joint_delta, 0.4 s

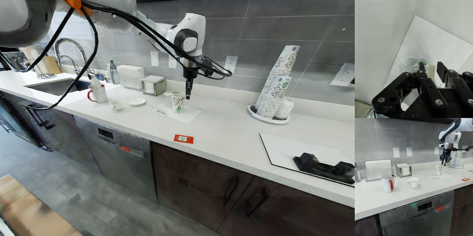R joints -24 45 5 -60 5 116 -129, 760 -270 121, 20 5 -98, -94 -26 -21, 30. Camera 162 -456 359, 78 32 -53, 40 -91 4

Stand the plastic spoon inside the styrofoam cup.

R500499500499500500500470
